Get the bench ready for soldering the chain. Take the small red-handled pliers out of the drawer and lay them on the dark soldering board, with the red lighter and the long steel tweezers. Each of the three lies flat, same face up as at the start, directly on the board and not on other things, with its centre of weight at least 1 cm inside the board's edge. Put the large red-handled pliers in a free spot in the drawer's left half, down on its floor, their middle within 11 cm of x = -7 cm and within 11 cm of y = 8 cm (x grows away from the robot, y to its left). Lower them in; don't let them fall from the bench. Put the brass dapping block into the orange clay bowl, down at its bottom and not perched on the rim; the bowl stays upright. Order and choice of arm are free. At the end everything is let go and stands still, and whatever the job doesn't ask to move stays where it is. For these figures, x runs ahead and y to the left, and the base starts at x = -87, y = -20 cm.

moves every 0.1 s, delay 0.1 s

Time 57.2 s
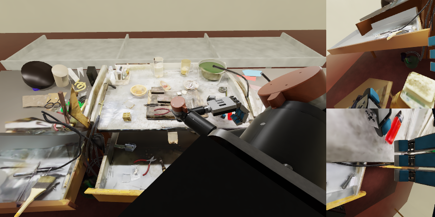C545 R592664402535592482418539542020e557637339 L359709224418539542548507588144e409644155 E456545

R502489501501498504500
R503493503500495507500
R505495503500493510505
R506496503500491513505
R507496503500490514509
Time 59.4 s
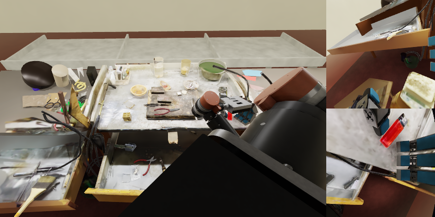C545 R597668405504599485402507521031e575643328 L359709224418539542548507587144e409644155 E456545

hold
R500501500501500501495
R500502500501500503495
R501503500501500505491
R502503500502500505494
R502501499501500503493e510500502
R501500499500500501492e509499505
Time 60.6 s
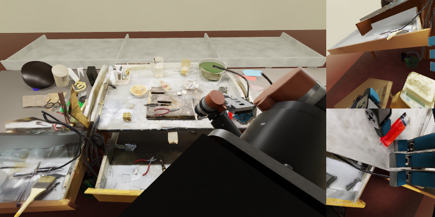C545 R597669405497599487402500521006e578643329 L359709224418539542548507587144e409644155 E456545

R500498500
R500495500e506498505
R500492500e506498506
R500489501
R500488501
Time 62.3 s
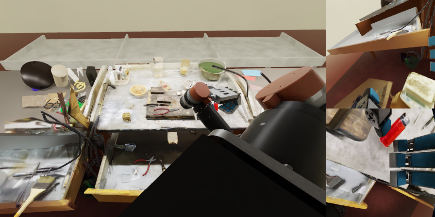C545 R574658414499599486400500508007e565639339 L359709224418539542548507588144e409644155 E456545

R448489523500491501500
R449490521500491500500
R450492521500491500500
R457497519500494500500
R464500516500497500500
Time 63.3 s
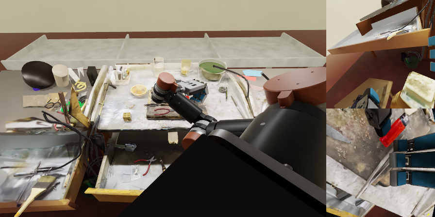C545 R537659430501599486401500489007e542625349 L359709224418539542548507588144e409644155 E456545

R500500499500500500516e507499507
R500496501501500497512
R499495500501500495508
R499497500500500497500
hold
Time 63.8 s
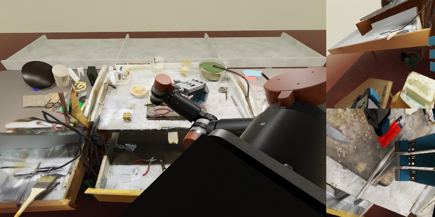C545 R537659429505599487401504490024e543624351 L359709224418539542548507588144e409644155 E456545

hold
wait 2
R500492500
R499484499500499499500
R496483499500499498508
R494485498500499498508
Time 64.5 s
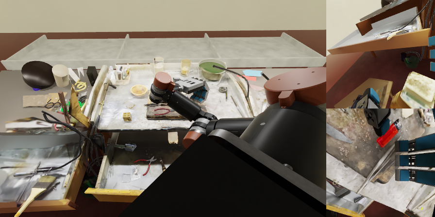C545 R536654429507599486401505489026e542624351 L359709224418539542548507588144e409644155 E456545

R483491493501496499506
R474498488501493500500
R469500484500485499500e503508486
R465499483500479498500e512515483
R465499483501478498505
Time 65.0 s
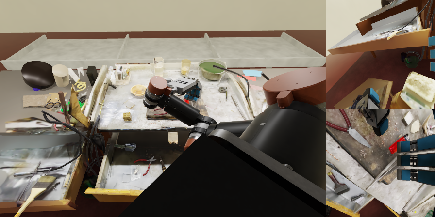C545 R524651423511599489405508471034e541625346 L359709224418539542548507588144e409644155 E456545

R464501482501477499505
R464501481500477499506
R465500481500477498500
R465500481501477498505e518508496
R465501481500477499500e518506502
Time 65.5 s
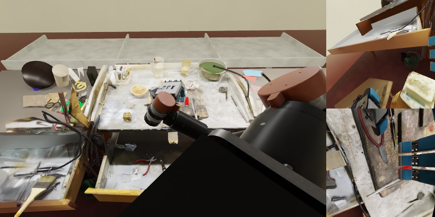C545 R506651414517598496424511436040e548632337 L359709224418539542548507588144e409644155 E456545

R465499483501477498500
R465500483501477498500
R465500482500477499506
R466500482500478499506
R466500483501478498505
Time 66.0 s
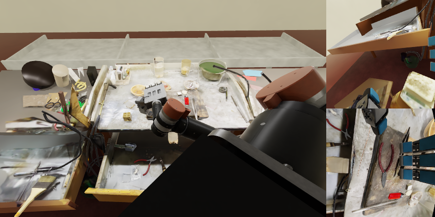C545 R484651402520598506465513407046e557636337 L359709224418539542548507588144e409644155 E456545

R465500483501477498500
R465500483500477499500
R466499484500478499500
R464499483501479498500
R461499482501481499500
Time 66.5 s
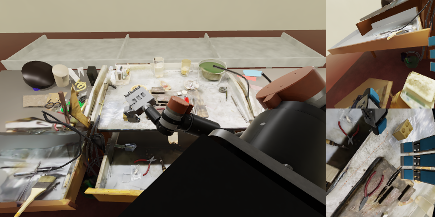C545 R464651391518597516509514401049e561635343 L359709224418539542548507587144e409644155 E456545

R465498484500490500500
R469498486500497499500
R482499491
R496499498
hold
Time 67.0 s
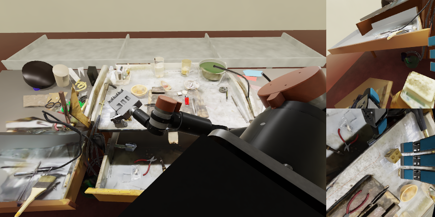C545 R449651384516597518523514404050e554631345 L359709224418539542548507588144e409644155 E456545

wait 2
B504496500
B507492500
B510488501
B512486501
B513485501
B513484500
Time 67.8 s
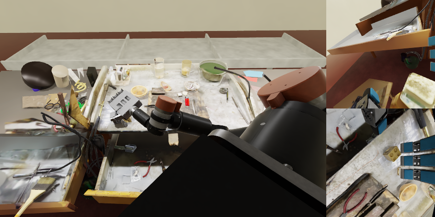C544 R449648384517597518520514403050e552628342 L352705228420539545551507586144e401640157 E456545

B513484500
B513484501
B513484501
B513484501
B513484500
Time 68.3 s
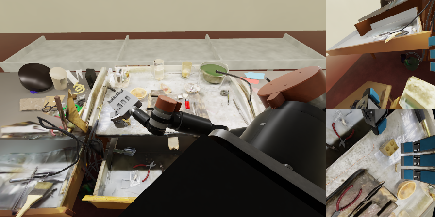C544 R450648380517597518522514403050e554628340 L358706222419539543549507587144e407641152 E456545

B513484500
B513484501
B509488501
B506491500
B503495500
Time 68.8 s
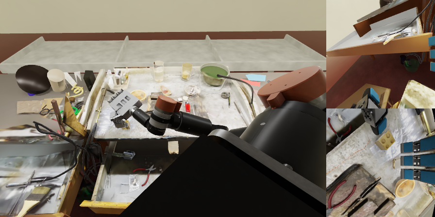C544 R449649385517597518520514403050e552629342 L353707228420539545551507586144e401642157 E456545

hold
hold
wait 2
R501504501501505501500
R502508501501509501500
R500512499500504500500
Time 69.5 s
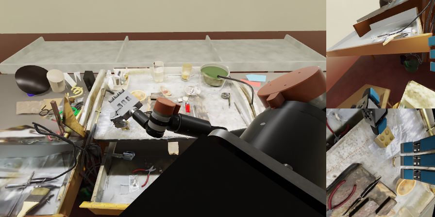C544 R449650386517597518514515402050e551630340 L353707228420539545551507586144e401642157 E456545

R499514499
R501515500
R501515500e502498505
R501510500e501497507
R501504501
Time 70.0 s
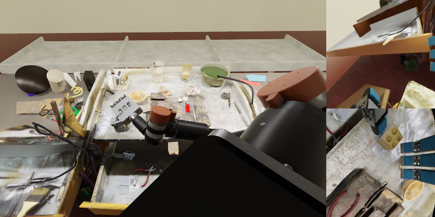C544 R449658385517597517512515402050e551630338 L353707228420539545551507586144e401642157 E456545

hold
hold
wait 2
R500502501500501500492
R500503503499501499492
R500502503497500499489
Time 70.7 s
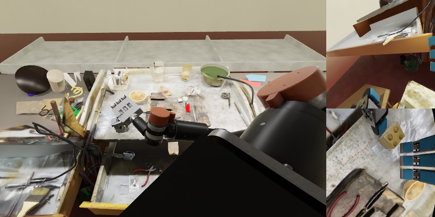C544 R449659386518597517512515402044e551630339 L353707228420539545551507586144e401642157 E456545

R499501504496500500491
R500501503498500500491
R500499501500500500492e500495509
R500499500500500500491e500495509
R500499501501500500491
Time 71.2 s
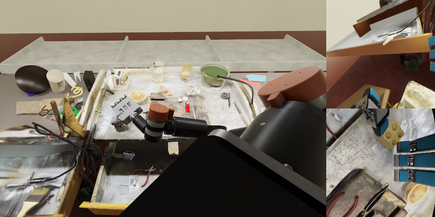C544 R449660387518597513512511401021e550629342 L353707228420539545551507586144e401642157 E456545

R500499500500500500495
R500499500500500500494
hold
R500498500
R500495500e499495508
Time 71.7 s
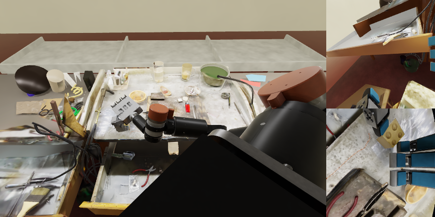C544 R449660387518597514512512401011e550628343 L353707228420539545551507586144e401642157 E456545

R500492500e499494509
R500488501
R500487501
R499492501
R499498500
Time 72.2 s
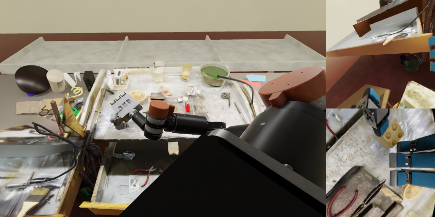C544 R449656387518597514512511401011e550627345 L353707228420539545551507586144e401642157 E456545

hold
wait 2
R503495513
R506491527500502500500
R508488539500504500500
R509486546500505500500
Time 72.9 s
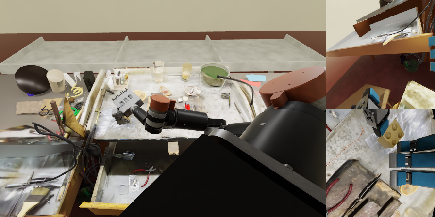C544 R451653395519597513510511401011e550624349 L353707228420539545551507586144e401642157 E456545

R510484551500506500500
R510484553500507500500
R511485555501507500500e495488512
R511487555501506500500e494488510
R510493551499506501500
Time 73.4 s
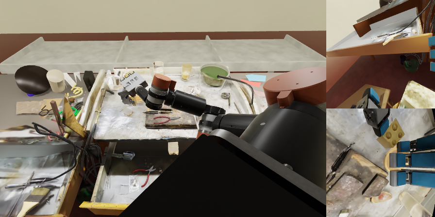C544 R457646423520597511499512401011e549617359 L353707228420539545551507586144e401642157 E456545

R510497550500506500500
R509502541500504500500
R507504532
R504502517e495496501
R501499504e496501497
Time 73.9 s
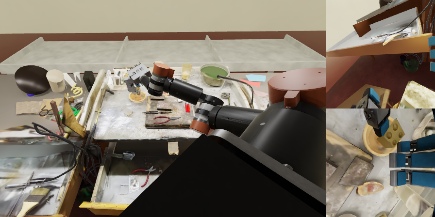C544 R461646445521597509492511401010e547610365 L353707228420539545551507586144e401642157 E456545

hold
hold
hold
R500510500
R500521500501501499500
R501522500
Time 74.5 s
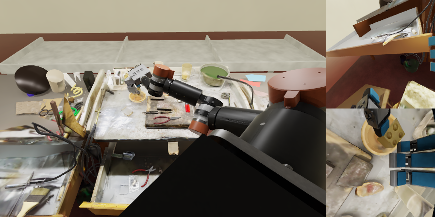C544 R461649445520597509491511401010e545611363 L353707228420539545551507586144e401642157 E456545

R500519499
R500514499
R500509499
R500504500500500500525
R500500500500500500525
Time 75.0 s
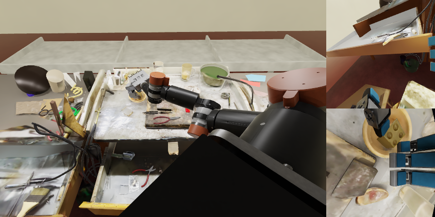C544 R461657445521597510491512401017e543612361 L353707228420539545551507586144e401642157 E456545

R500497498502500500518
R500496497503500500511
R500498498502500500505
hold
hold
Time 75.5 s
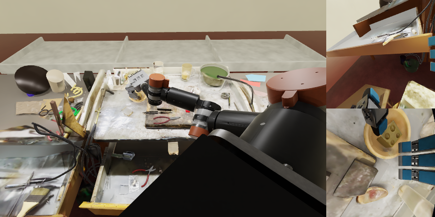C544 R461656444521597513491515402041e544614360 L353707228420539545551507586144e401642157 E456545

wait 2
R500493499
R499486499499499500500
R499484500
R500484501
R500480501
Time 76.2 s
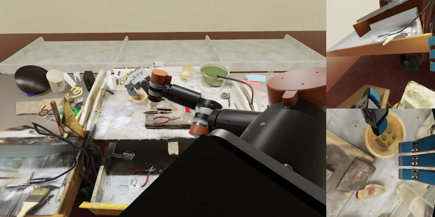C544 R461651444521597512492514401041e545613362 L353707228420539545551507586144e401642157 E456545

R500475501
R500471501
R500470500
R500483500e497499499
R500495501e497503496
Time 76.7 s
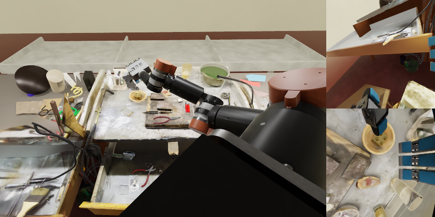C544 R461639444522597512492514401042e546610365 L353707228420539545551507586144e401642157 E456545

hold
hold
hold
hold
hold
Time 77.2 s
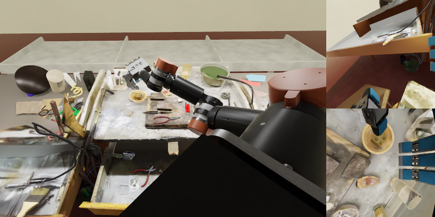C544 R461637444521597512492514401042e546611364 L353707228420539545551507586144e401642157 E456545

hold
hold
hold
hold
hold
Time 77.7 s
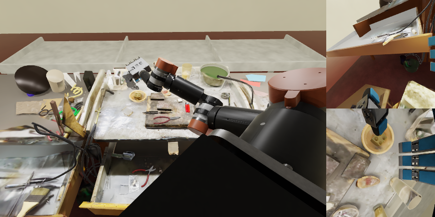C544 R461637444521597512492514401042e546611364 L353707228420539545551507586144e401642157 E456545

hold
hold
hold
hold
hold
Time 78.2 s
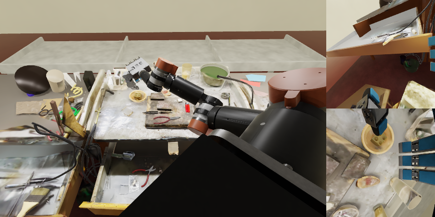C544 R461637444521597512492514401042e546611364 L353707228420539545551507586144e401642157 E456545

done
